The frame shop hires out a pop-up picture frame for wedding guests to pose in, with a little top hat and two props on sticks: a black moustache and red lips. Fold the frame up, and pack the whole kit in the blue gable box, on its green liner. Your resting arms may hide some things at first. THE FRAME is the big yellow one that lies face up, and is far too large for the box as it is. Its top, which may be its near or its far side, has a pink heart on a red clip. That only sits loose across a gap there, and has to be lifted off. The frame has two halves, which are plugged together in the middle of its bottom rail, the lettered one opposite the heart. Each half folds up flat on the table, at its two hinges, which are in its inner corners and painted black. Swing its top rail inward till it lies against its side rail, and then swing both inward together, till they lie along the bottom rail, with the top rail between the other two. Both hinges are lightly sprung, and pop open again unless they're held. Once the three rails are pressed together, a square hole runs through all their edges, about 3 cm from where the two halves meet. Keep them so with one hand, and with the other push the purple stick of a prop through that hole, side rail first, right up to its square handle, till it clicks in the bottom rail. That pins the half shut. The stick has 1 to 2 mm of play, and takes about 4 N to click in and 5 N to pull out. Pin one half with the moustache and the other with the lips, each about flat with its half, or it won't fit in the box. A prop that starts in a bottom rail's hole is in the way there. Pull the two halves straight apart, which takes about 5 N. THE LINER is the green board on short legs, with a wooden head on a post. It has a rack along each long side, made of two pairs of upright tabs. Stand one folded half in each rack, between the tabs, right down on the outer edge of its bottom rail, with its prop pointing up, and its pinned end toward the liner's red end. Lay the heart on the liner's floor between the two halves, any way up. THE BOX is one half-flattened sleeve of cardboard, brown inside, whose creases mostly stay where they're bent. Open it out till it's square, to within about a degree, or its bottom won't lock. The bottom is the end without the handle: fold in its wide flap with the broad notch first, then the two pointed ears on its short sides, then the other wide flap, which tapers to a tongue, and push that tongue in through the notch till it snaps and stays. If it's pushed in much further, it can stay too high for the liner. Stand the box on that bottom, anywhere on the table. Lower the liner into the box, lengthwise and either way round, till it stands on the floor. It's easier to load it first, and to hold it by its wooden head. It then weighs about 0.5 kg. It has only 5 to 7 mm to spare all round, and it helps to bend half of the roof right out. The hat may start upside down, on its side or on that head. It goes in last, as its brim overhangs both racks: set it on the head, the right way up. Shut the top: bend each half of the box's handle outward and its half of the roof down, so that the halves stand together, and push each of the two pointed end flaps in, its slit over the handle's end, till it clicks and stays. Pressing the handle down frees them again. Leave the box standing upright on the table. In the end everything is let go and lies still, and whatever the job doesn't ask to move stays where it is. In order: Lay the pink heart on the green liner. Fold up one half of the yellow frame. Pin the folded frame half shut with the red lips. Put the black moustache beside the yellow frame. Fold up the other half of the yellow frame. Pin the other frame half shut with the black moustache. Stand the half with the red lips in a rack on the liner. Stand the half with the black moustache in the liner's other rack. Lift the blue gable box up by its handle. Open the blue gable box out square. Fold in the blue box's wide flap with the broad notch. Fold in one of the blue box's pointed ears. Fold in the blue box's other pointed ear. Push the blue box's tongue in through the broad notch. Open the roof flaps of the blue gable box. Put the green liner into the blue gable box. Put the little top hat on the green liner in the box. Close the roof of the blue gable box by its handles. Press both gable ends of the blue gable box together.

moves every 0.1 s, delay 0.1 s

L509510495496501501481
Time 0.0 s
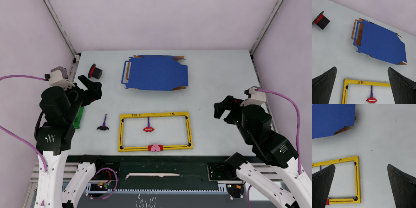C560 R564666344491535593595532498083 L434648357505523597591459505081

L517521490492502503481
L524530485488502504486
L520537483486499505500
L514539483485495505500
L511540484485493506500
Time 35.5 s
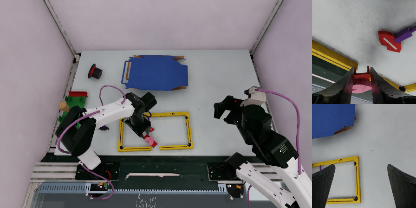C560 R564666344491535593595532498083 L479724335497600498571503570025

L469479522503508498490
L462481526503510498490
L460485526502514499490
L458489525502516499490
L470491517501514499490
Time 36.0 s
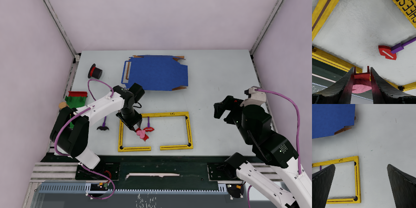C560 R564666344491535593595532498083 L466720344499600499574501567025

L471492517502515499490
L470492519501516500490
L462492525502515500490
L470494520501512500490
L469497518500513501490
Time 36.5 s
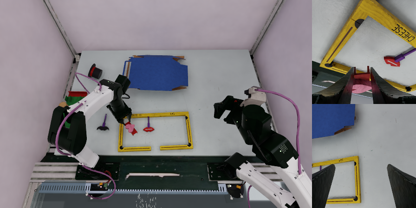C560 R564666344491535593595532498083 L454718352500600501581499559025

L467498518499515501490
L460497524500515501490
L468498519500512501490
L469498517500513501490
L468498518499514501490
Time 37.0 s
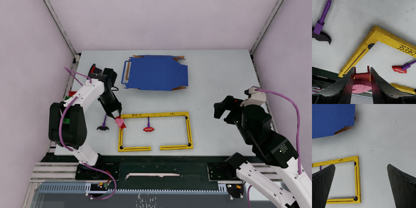C560 R564666344491535593595532498083 L443717359500600501588500548025

L460497524500514501490
L467497519500512500490
L468497517500513500490
L467497518499514501490
L460497524500514501490
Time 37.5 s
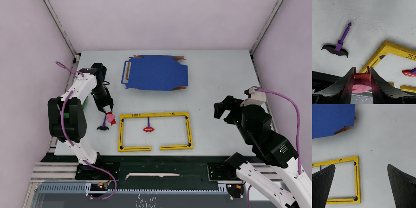C560 R564666344491535593595532498083 L432716366500600501592500540025

L455498526500514501490
L454497524499515501490
L455496523499516501490
L468497516499513501490
L468498514499513500490
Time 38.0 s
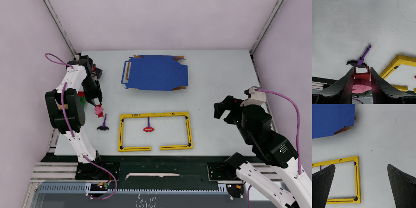C560 R564666344491535593595532498083 L417715377500600502596500529025

L466498514498513500490
L459497521499514500490
L453498523499514501490
L454498521499515501490
L455497520498515501490
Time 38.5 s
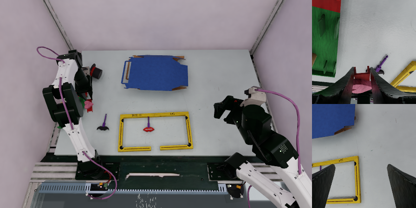C560 R564666344491535593595532498083 L404714385499600502598500517025

L456497520498515501490
L458498517498514500490
L463500512497513500490
L473500505496511500490
L478502503496510500490
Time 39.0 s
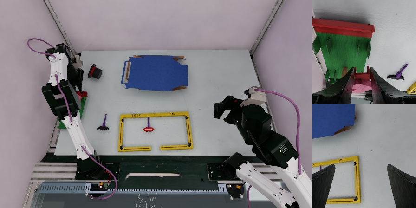C560 R564666344491535593595532498083 L389714395499600503600501505025

L481502502497509500490
L481503502497507500490
L482504500498505500490
L485506498498504500490
L488507497498504500490
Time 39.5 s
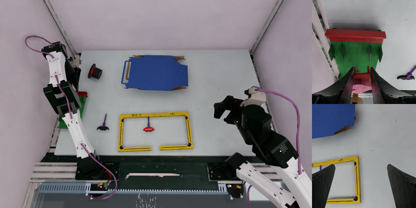C560 R564666344491535593595532498083 L385715397499600502600501499025

L489508500498503500490
L489510502
L489510501
L491510498
L492506497
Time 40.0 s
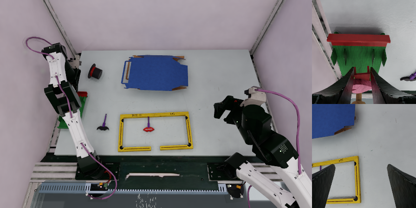C560 R564666344491535593595532498083 L384717398500600500600500497025

L492505498
L492504497
L492503498
L492503498
L493503498
L492503498
L492503498
L492503498
L493503498
L493503498
L492503498
L493503498
L493503498
L493503498
L492503498
L492503498
L493503498
L492503498
L492503498
L493503498
L492503498
L492503498
L491510498
L491515499
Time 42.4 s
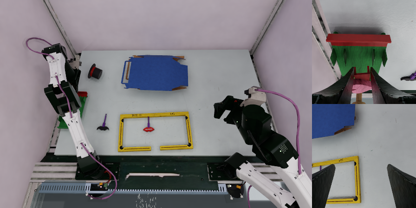C560 R564666344491535593595532498083 L384718397501600499600499497025

L490519499
L490512501502502501490
L489509503503502502490
L489507503503502502490
L489505503504502502490
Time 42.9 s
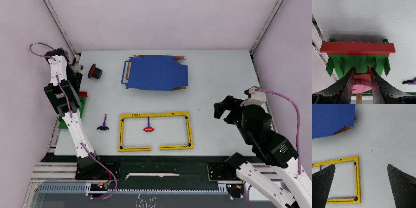C560 R564666344491535593595532498083 L384725396501600497600499497025

L489503503504502502490
L489502502503501502490
L489499503504501502490
L490498503504501502490
L491499502503501502490
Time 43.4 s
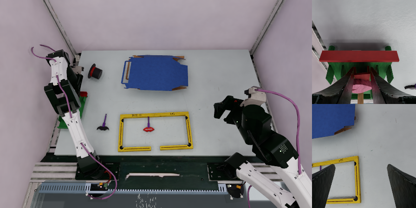C560 R564666344491535593595532498083 L383728397501600497600499496025

L491497501503501502490
L491496500503501502490
L491496500503501502490
L491496500502501502490
L491496500
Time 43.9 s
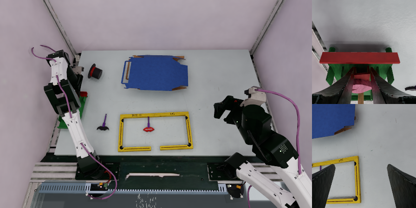C560 R564666344491535593595532498083 L383728397501600498600499496025

L491496501
L491496500
L491496501502501501490
L491496501502501501490
L491496501502501502490
L491496502503501502490
L491496502503501502490
L491496501503501502490
L491496500
R497505497500493496500 L491496500502501502514
R493510493500486492500 L491496500502501501507
R490515490500480488500 L491496500502501501506
R485518489500476486500 L491496500
R484517489500475486500 L493481500502502501500
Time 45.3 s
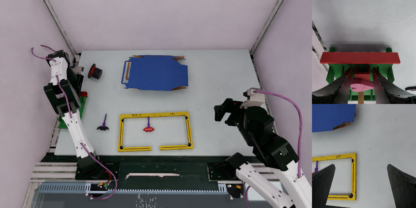C560 R564669342484536592597524507083 L383728397501600498600499497032

R484515490500476487500 L496467499502502501500
R485514491501478489500 L498453500503502501500
R484515490501477488500 L512455493504508498513
R483518488500475487500 L525463485503514495513
R485513490500479490500 L528478482500514494510
